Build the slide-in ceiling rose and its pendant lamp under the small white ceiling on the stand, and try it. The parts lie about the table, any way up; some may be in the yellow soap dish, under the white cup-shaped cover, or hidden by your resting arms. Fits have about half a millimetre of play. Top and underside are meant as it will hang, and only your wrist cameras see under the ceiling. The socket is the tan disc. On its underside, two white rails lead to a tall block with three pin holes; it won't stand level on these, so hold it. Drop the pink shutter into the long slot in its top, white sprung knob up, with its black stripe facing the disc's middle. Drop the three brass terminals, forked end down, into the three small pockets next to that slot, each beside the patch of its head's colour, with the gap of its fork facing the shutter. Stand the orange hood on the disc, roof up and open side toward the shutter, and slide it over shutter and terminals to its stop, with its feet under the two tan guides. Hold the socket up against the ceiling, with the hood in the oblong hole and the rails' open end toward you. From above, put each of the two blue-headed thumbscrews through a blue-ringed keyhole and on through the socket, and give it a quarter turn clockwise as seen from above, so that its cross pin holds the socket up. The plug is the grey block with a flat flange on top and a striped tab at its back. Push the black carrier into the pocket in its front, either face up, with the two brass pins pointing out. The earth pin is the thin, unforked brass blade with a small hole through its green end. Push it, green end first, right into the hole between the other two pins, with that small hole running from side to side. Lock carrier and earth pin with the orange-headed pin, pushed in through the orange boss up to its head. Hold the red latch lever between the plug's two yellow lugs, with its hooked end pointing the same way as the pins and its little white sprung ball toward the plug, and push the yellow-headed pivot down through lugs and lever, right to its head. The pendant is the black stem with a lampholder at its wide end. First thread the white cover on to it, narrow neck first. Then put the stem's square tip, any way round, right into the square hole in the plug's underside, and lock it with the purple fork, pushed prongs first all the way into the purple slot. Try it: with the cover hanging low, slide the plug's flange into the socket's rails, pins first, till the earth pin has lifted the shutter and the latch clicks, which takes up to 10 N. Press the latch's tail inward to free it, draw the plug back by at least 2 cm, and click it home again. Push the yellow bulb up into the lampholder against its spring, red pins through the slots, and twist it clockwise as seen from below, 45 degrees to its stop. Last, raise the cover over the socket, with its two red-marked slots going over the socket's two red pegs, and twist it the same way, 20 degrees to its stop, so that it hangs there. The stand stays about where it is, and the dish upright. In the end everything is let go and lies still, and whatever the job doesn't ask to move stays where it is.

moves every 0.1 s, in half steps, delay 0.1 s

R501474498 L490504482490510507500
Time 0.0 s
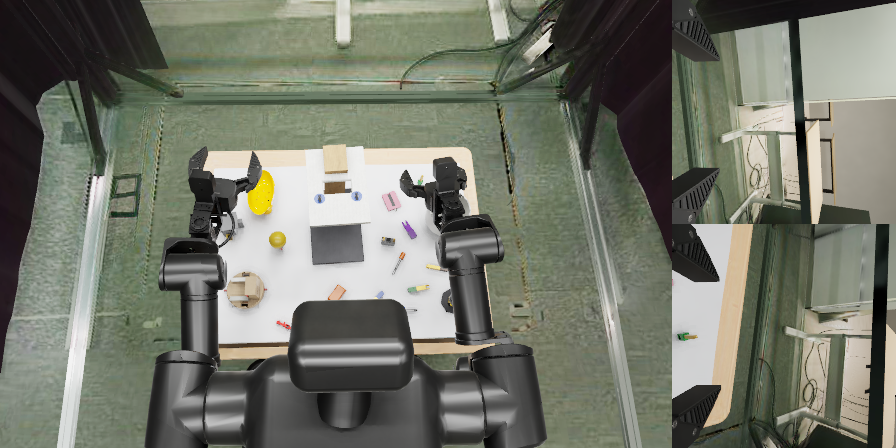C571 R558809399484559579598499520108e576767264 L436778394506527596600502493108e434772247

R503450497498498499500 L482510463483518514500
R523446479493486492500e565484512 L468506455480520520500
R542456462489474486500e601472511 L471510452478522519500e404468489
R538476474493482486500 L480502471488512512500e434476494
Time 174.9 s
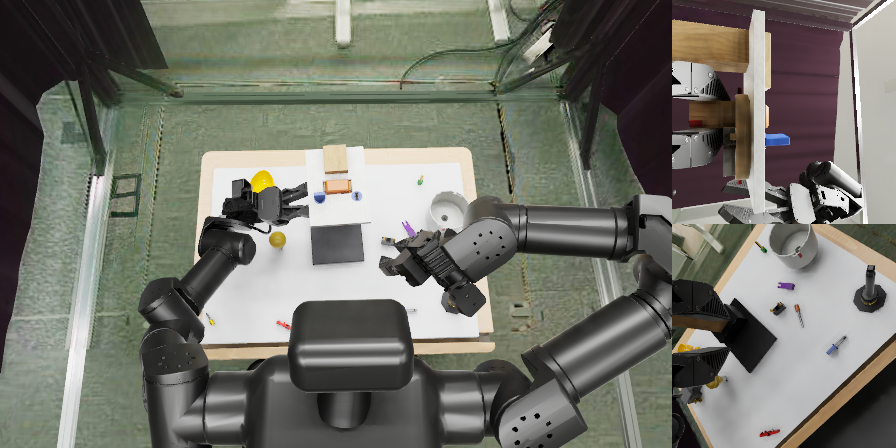C571 R531765323479592533432511428032e620678298 L502764358593464509509500400028e423757283

R519556478494478493500e501532507
R517562477494476493500e497534512
R513560477494478495500
R512560479493476492500
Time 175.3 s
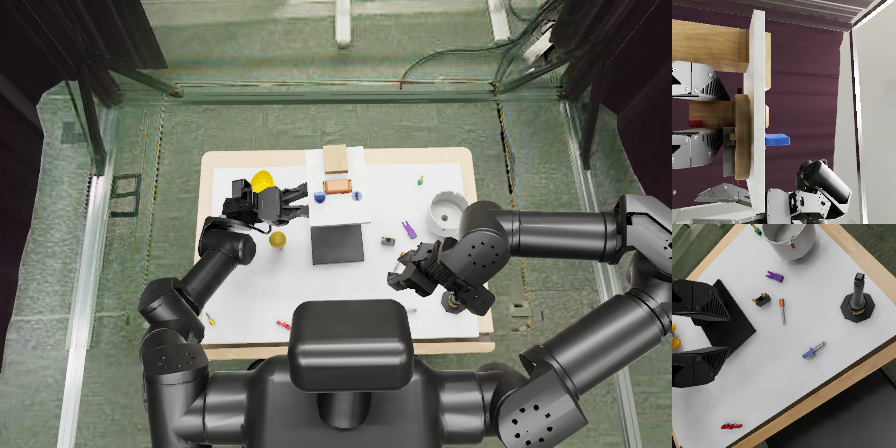C571 R535777318479594526446511417032e620683299 L502764358593464509509500400028e423757283

R512566479492474490500
R511562481493476492500
R509562480493476492500
R510568478491474491500
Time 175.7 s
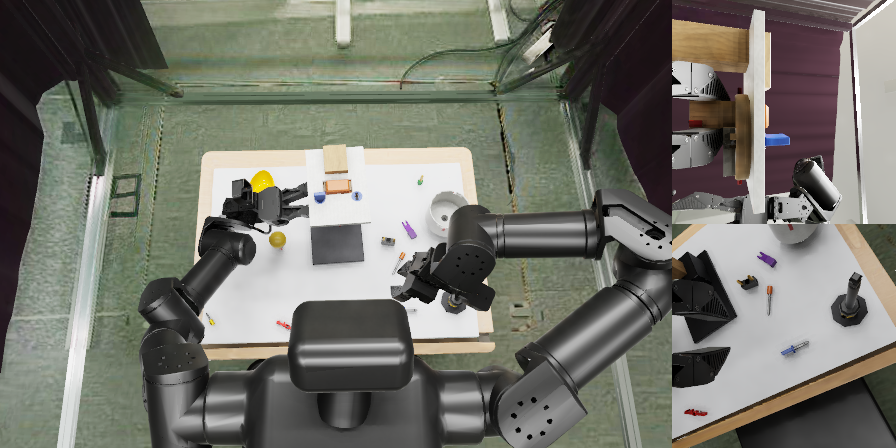C571 R538790314481596518462510408032e617687304 L502764358593464509509500400028e423757283

R508558482493478492500
R510558483493476492500
R511564481493470492500e472538523
R510550483493478492500e479534517
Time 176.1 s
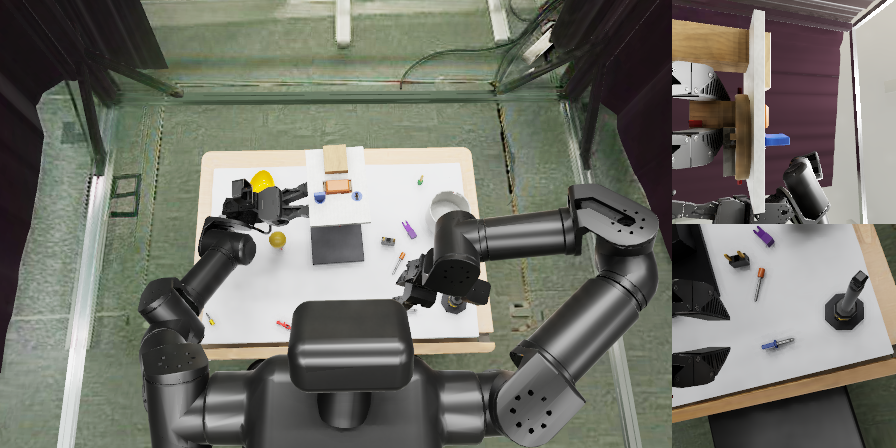C571 R540802311484598510480507402032e612692308 L502764358593464509509500400028e423757283

R507546484493480492500
R504546491496476494500
R508544486494478493500
R507528490495488496500
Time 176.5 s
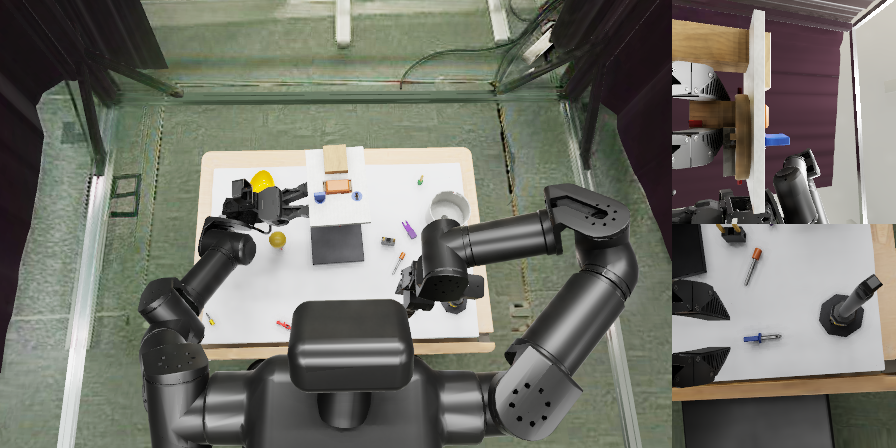C571 R541812307488599504497503400032e607698312 L502764358593464509509500400028e423757283

R505524498499494497500
R502524501
R501522498498496499500
R500518500
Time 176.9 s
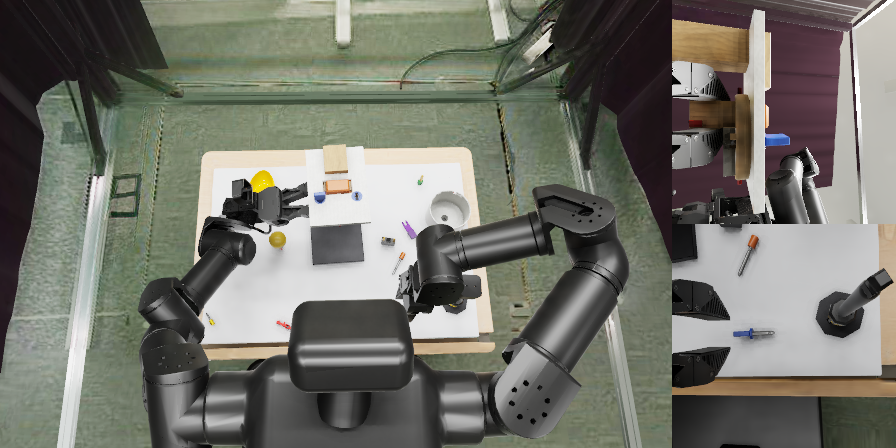C571 R542817306489599502502502400032e605700313 L502764358593464509509500400028e423757283

R499516502
R499516502
R499514502498498499500
R501514503
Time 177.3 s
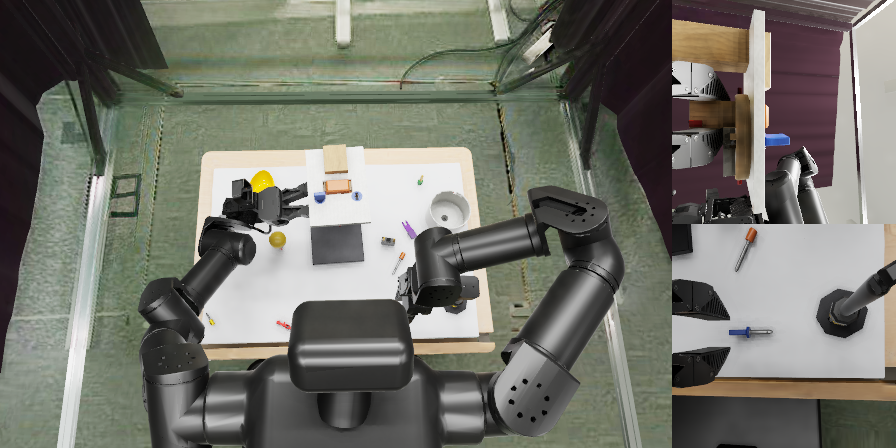C571 R542821306489599501503501400032e604702314 L502764358593464509509500400028e423757283

R500510504
R501504503
hold
R498500504
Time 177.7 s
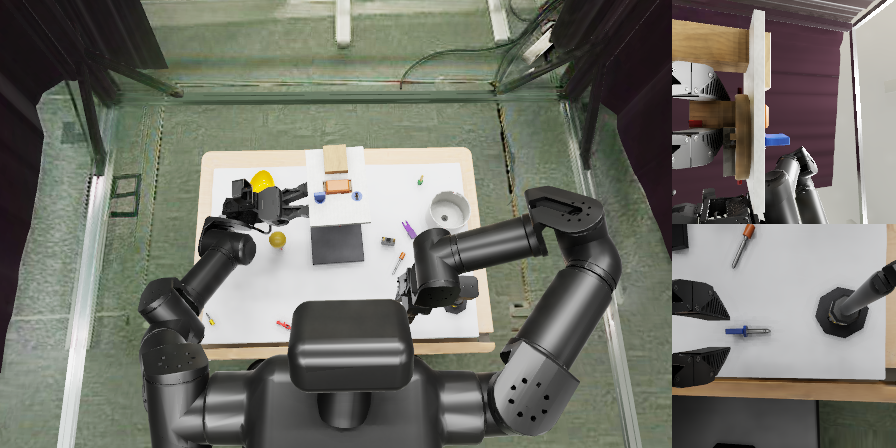C571 R542822306490599500504501400032e603703314 L502764358593464509509500400028e423757283

R498500504
R498500504
R498498504
R498498504
hold
R497510503502498501492 L498500499
R496522505502498501492 L497498497
R497528501500500500494
R498526499
R498518499
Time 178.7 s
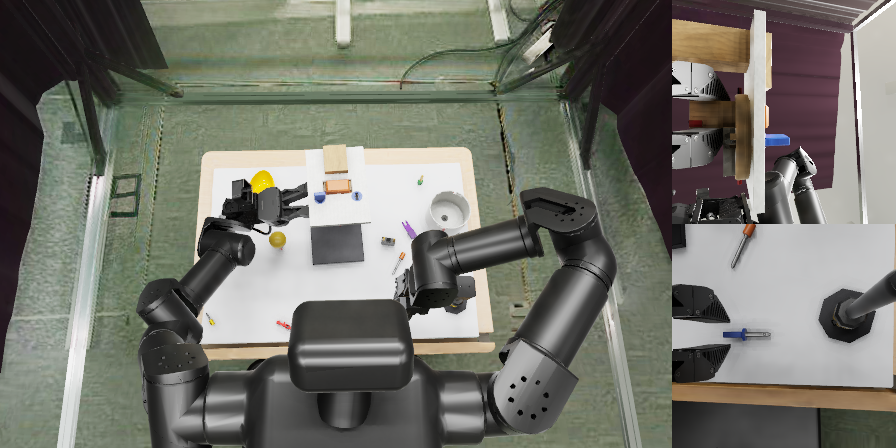C571 R541826307489599501504502400025e602705314 L502764358593465509510499400028e423757282

R498514499
R499514502
R500512500
R501512498
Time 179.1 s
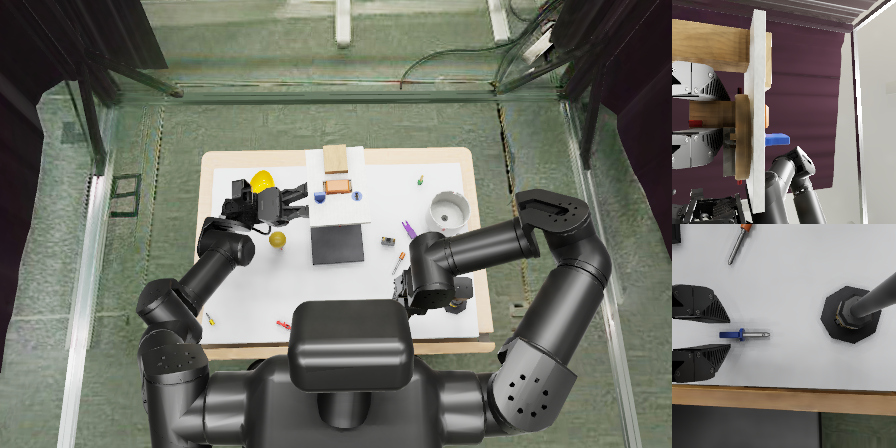C571 R541829307489599501504502400025e600707315 L502764358593465509510499400028e422757282

R500514500
R500514500
R500508500
hold
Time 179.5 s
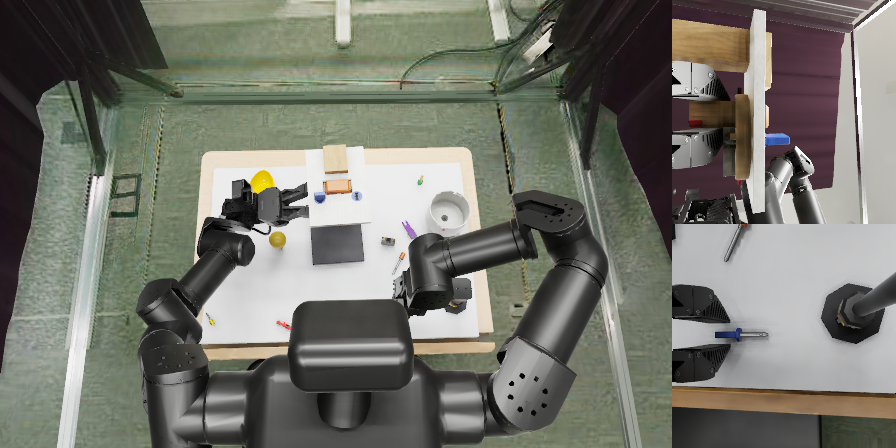C571 R541831307489599501504502400025e600708315 L502764358593465509510499400028e422757282

hold
hold
hold
R500500500500500500476 L502500501
R500500500500500500476 L504500502
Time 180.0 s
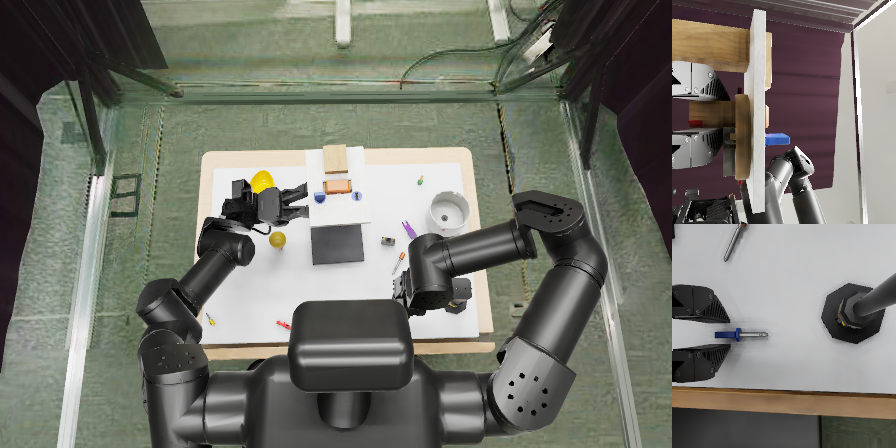C571 R541832307489599501504501400021e600708315 L502764358593465509510499400028e422757282

R500500500500500500484
R500500500500500500494
R500500500500500500494
R500500500500500500494
R501484498498506504494 L502498501
